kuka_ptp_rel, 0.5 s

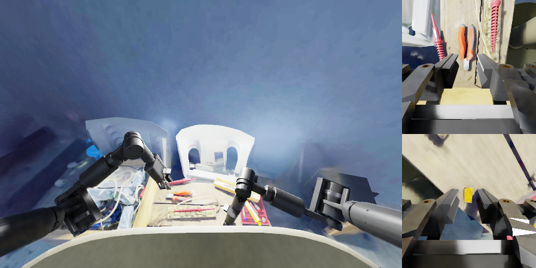R joints -53 80 25 -88 37 96 18, 348 -160 15, 0 0 -100, 71 -71 0, 28. L joints -125 -86 140 -99 -40 104 28, 484 169 170, 1 -25 -97, -100 0 -1, 29. Torso joints 195. Base. Camera 115 -2 818, 78 -1 -63, -1 -100 0

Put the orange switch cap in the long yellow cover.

R: PTP_REL {A1 0.00, A2 -0.02, A3 0.00, A4 -0.30, A5 0.00, A6 0.21, A7 0.13}
R: GRIP(9.6)
L: GRIP(29.7)
